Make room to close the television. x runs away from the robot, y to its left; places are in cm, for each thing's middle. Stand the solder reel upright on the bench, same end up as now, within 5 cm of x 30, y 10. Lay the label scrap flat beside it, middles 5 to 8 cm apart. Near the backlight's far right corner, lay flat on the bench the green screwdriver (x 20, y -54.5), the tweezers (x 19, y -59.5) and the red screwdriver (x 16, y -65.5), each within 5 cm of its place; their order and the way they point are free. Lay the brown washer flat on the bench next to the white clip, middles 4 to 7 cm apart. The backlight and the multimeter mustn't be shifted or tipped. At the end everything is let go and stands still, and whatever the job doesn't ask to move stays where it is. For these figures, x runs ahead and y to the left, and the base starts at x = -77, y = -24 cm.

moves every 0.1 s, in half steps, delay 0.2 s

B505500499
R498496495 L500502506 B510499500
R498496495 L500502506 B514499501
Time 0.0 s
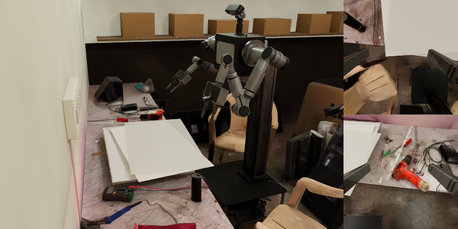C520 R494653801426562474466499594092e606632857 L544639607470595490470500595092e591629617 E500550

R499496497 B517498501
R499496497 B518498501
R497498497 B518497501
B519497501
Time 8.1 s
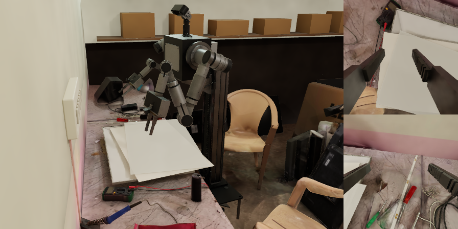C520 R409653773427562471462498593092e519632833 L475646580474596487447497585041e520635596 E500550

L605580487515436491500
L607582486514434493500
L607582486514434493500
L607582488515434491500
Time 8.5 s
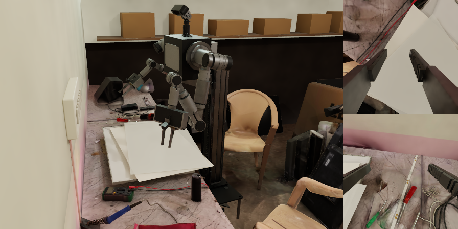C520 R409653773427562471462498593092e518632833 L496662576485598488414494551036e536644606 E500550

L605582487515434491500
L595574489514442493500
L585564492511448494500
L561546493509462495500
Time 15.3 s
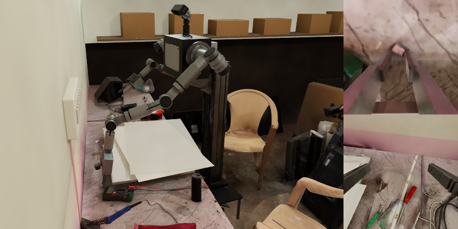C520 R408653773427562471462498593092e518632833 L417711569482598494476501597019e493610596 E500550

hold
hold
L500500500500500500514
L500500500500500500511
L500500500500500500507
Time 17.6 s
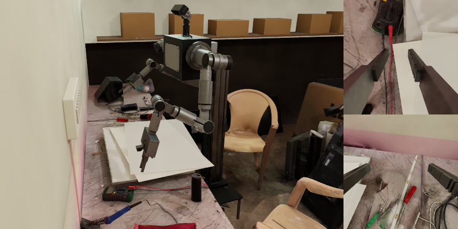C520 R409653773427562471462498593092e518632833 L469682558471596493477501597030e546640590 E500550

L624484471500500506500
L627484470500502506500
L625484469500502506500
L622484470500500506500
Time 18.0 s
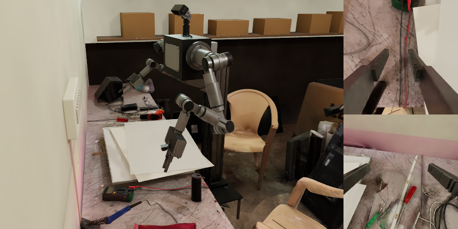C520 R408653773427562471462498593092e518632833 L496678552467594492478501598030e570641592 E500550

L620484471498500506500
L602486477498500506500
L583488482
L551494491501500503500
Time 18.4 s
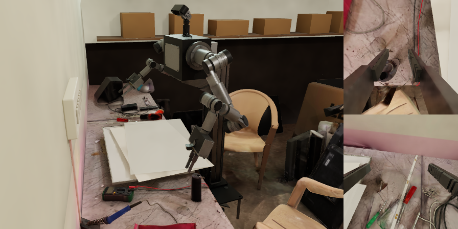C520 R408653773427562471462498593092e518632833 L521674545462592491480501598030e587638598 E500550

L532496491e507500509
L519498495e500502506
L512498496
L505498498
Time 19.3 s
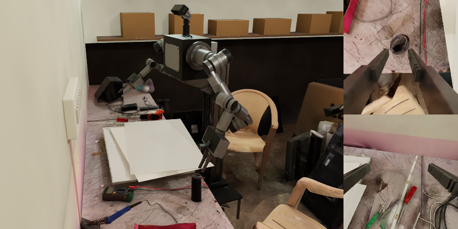C520 R408653773427562471462498593092e518632833 L533673542460591491479501598030e593636602 E500550

L485556500499494502528
L474568496500498500515
L477554497
L484536498
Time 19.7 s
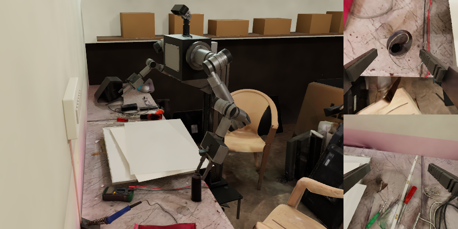C520 R408653773427562471462498593092e518632833 L531682542460591489476501597067e591638607 E500550

L493516497
hold
hold
hold
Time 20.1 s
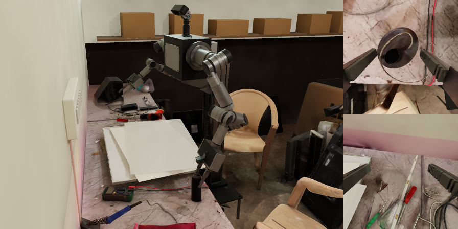C520 R408653773427562471462498593092e518632833 L528688542460591489476501597068e589640609 E500550

L500500500500500500460
L500500500500500500460
L500500500500500500460
L500500500500500500460
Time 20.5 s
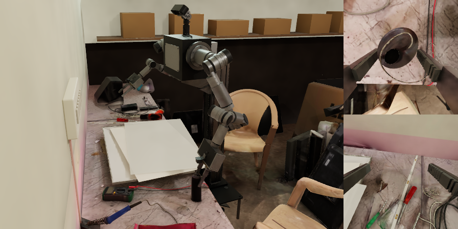C520 R408653773427562471462498593092e518632833 L528688542460591489476501597051e589640609 E500550

L500500500500500500460
L500500500500500500460
L500500500500500500460
hold
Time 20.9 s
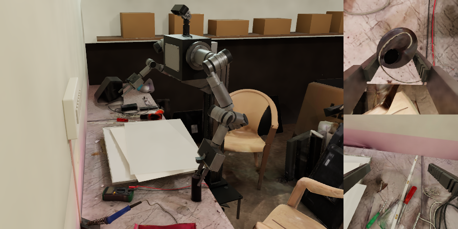C520 R408653773427562471462498593092e518632833 L528688542460591489476501597042e589640609 E500550

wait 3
L506486502
L512472503
L521450507
L529430508
L503412514
L474402522
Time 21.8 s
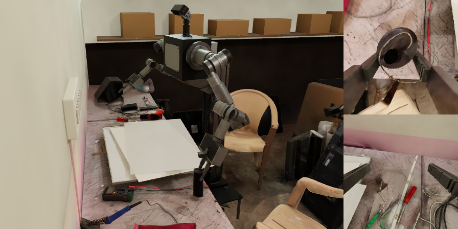C520 R408653773427562471462498593092e518632833 L531680543459591489476501597042e590639607 E500550

L431440521
L390474520
L377490520
L376494518e414512458
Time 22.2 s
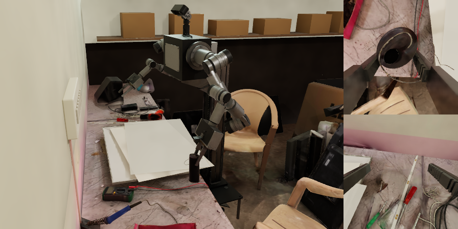C520 R408653772427562471462498593092e518632833 L522665547460591489475501597042e587637598 E500550

L378498519e408510462
L374496517
L374496517
L374494517500502500490
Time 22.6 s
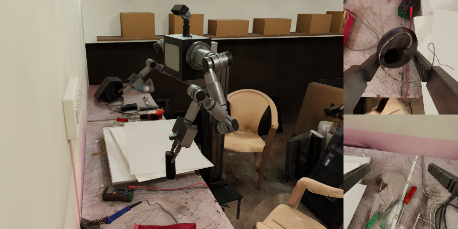C520 R408653773427562471462498593092e518632833 L496665552460591489475501597042e570639589 E500550

L375494520
L375494520
L373496519
L373494519
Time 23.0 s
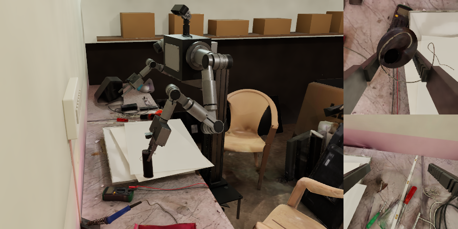C520 R408653773427562471462498593092e518632833 L470665556461591490476500597041e550637583 E500550

L378496519
L373496519
L373496519
L373498519
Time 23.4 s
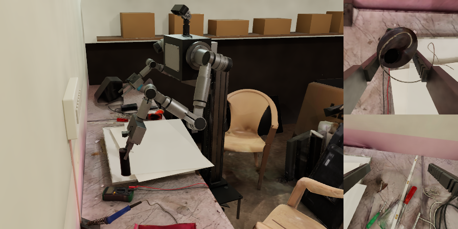C520 R408653773427562471462498593092e518632833 L443665560461591490476500597041e530632583 E500550

L379520515
L392546510
L412562503
L439576496
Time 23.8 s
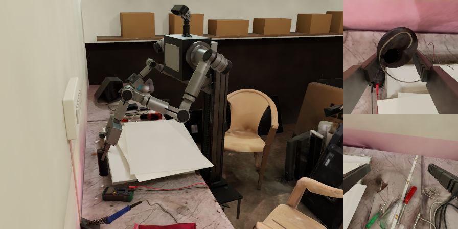C520 R408653773427562471462498593092e518632833 L417669563460591490476500597041e512624586 E500550

L458566496
L474552496
L480534496
L490524498
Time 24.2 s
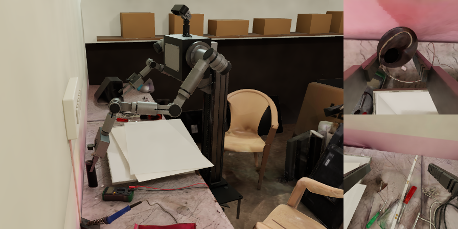C520 R408653773427562471462498593092e518632833 L404685562460591490476500597041e503619590 E500550

L494510500
hold
hold
hold
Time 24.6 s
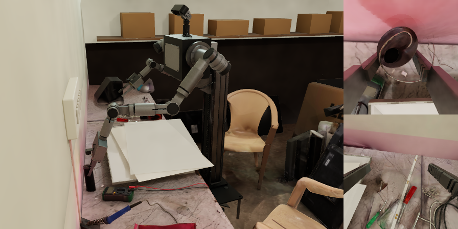C520 R408653773427562471462498593092e518632833 L403688562460591490476500597041e501617591 E500550

R510508497500504496460 L500498500500502500522
R518516494499508491460 L500500500498502499522
R534532486501516481460 L500500500498500499518
R547546480500524474460 L500500500501500498505
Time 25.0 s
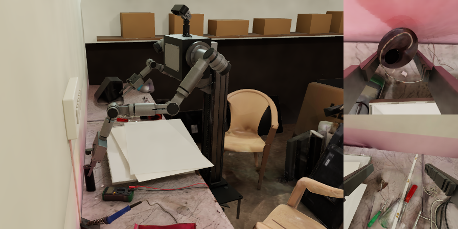C520 R410654772428563473464500593076e519633830 L403688562460591490477501597051e501617591 E500550

R563560474499532465472 L506486502
R576574468500538457485 L512470503
R582578462499542454495 L528454505
R585580466501542455500 L540442508
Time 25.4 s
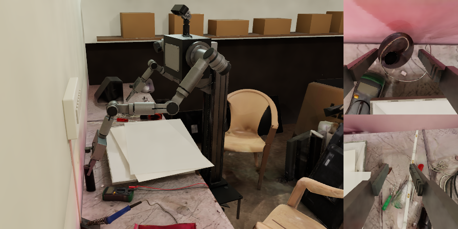C520 R421666769440579487485504599032e521639809 L402685563460591490477501597062e502617590 E500550

R579574465500538459500 L554434511499500502500
R574568468501536460500 L567428515
R559552472500528468500 L559440514
R543540479499520476500 L553458509
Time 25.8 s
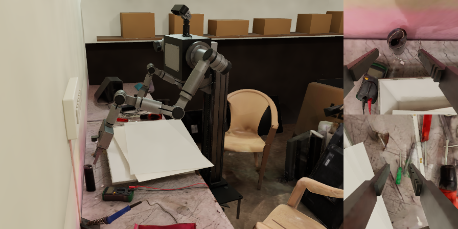C520 R439683762467594502517504599030e524639783 L412671565459591490477500597062e508622589 E500550

R527526487499512487500 L534470507
R516514493500506494500 L524482505500500500500
R507504499 L512492503
R501500498
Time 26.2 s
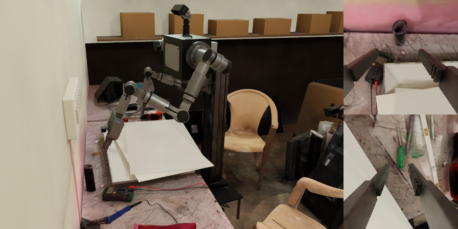C520 R447690758482598505530500595030e523637774 L422662567459590489477501597062e513626588 E500550

hold
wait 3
R495518502
R490536504498496499500
R490558504
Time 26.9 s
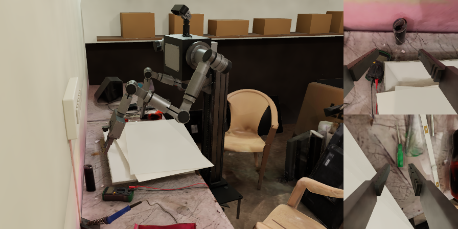C520 R447692758483598506531500595030e523637774 L423661567459590489477501597062e514626588 E500550

R487576505
R490566504
R491552505
R495534502
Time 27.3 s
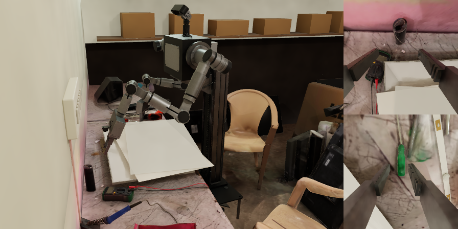C520 R445704758483598505529500596030e522638778 L423662567459590489477501597062e514626588 E500550

R495522502
R497510501
hold
hold
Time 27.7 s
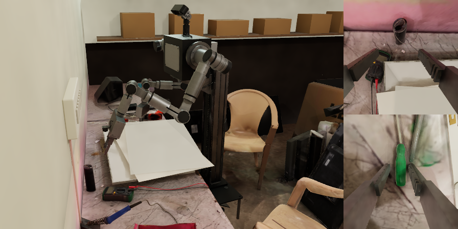C520 R444711759484599505529500596030e522639780 L423662567459590489477501597062e514626588 E500550

hold
R500500500500500500471
R500500500500500500471
R500500500500500500481
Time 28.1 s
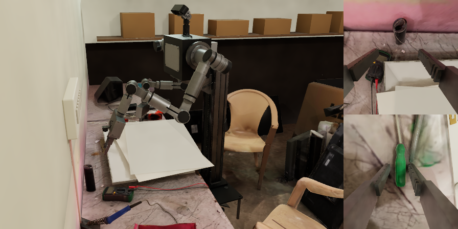C520 R444711759484599505529500596024e522639780 L423662567459590489477501597062e514626588 E500550

R500500500500500500486
R500500500500500500486
R500500500500500500486
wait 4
R503484499
R505470498
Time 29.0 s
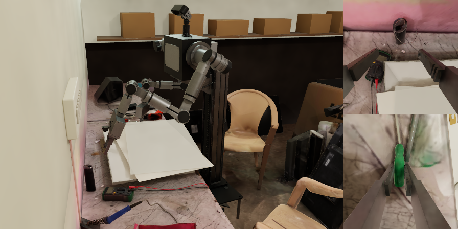C520 R444711759483599505529500596015e522639780 L423662567459590489477501597062e514626588 E500550

R500448496
R494430489
R457428474500490500490
R425438462500478500490
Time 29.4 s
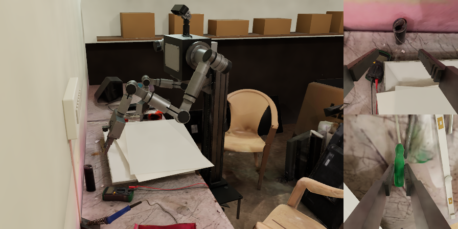C520 R444703758484599505529500596015e520639777 L423662567459590489477501597062e514626588 E500550

R396462457499474502490
R386486456499474502490
R381494458502476501490
R384496457502476501490
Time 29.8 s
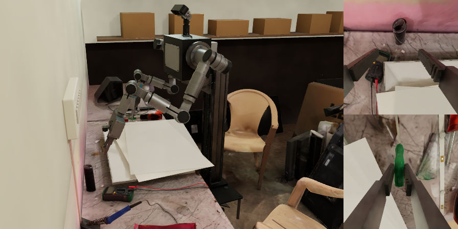C520 R428693750483599502513500599015e501643770 L423662567459590489477501597062e513626588 E500550

R382496456499474502490
R384496457499474502490
R387506460500474500490
R386518457500472500490
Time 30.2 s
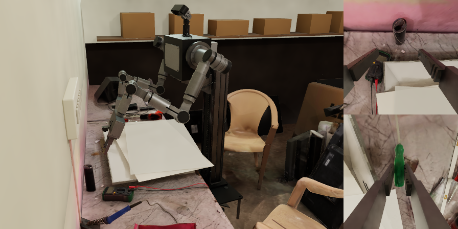C520 R404693741484599500494499600015e476642766 L423662567459590489477501597062e513626588 E500550

R412540468499482502490
R433560479499492502490
R460562488
R478550495
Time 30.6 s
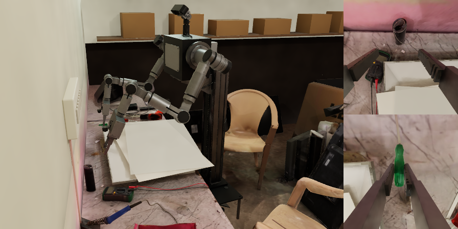C520 R383700733483599497478500597015e458637765 L423662567459590489477501597062e513626588 E500550

R488536497
R494524500
R496512498
hold
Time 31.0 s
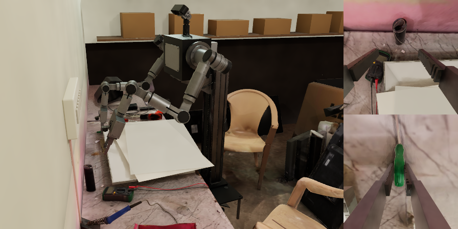C520 R378711732483599497477500597015e454635765 L423662567459590489477501597062e514626588 E500550

hold
hold
hold
hold
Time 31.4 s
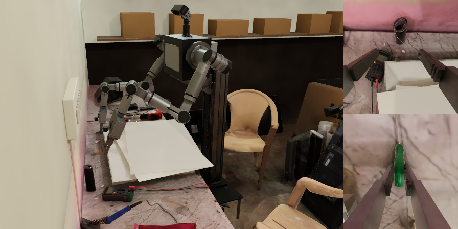C520 R378711731483598496477500597015e453635765 L423662566459590489477501597062e514626587 E500550

R500498500500500500514
R500498500500500500511
R500500500500500500506
hold
hold
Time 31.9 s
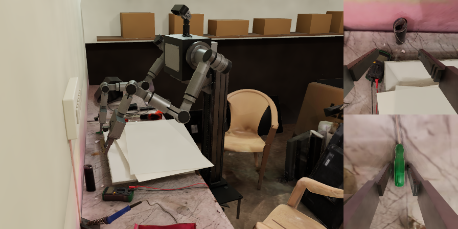C520 R378711731483598496477500597025e453635765 L423662567459590489477501597062e514626588 E500550

hold
R506484502
R511468505
R529454519500504500500
R548448531500510500500
R577464549500524500500
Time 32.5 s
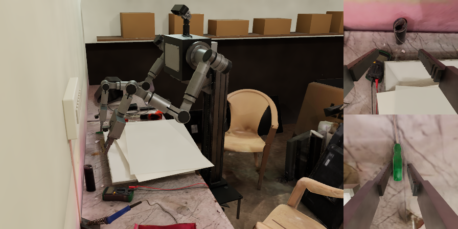C520 R379706733483598496478500598025e456636766 L423662567459590489477501597062e514626588 E500550

R597478564500538500500
R606490572501538498500
R606494574501536498500
R604496573501536498500
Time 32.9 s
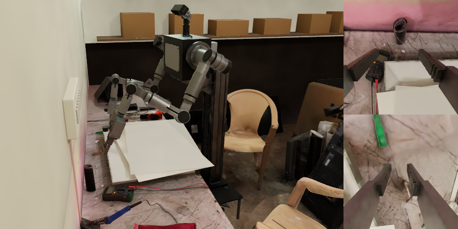C520 R396699743482598500498500600025e471642769 L423662567459590489477501597062e514626588 E500550

R606496574500536500500
R598496567500532500500
R590496561501530498500
R569498548501524498500
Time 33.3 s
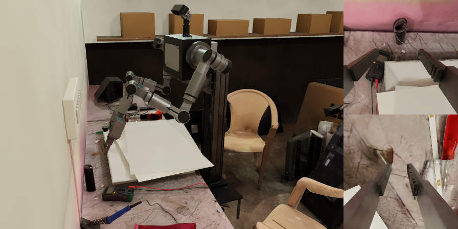C520 R417697759482598504525500597025e492645774 L423662567459590489477501597062e514626588 E500550

R552498537500516500500
R532500522500510500500
R517500511
R507500503
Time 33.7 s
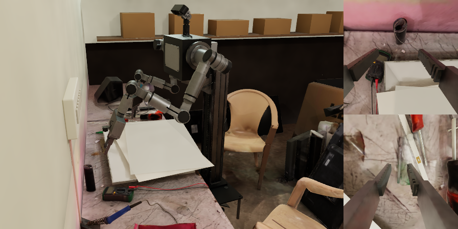C520 R431697769484598508540499592025e506644777 L423662567459590489477501597062e514626588 E500550

R502500501
hold
hold
R497510492498506499500
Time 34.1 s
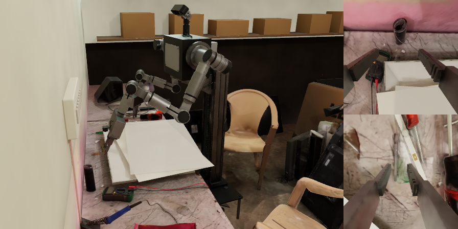C520 R432697770485598508541499591025e508643777 L423662567459590489477501597062e514626588 E500550

R492522484498510499500
R490542492
R490556502
R492548503
R494534504
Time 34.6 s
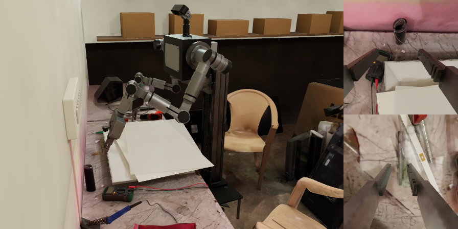C520 R430703768485599508545500589025e508643776 L423662567459590489477501597062e514626588 E500550

R495524502
R497518501
R499510502
hold
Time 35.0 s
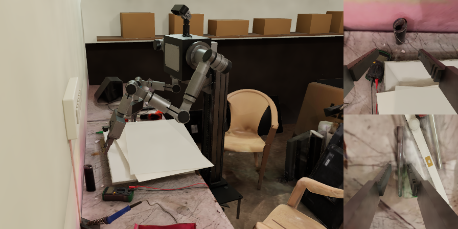C520 R429710768485599508545500589025e508644778 L423662567459590489477501597062e514626588 E500550

hold
hold
R500498500500500500475
R498498499500500500475
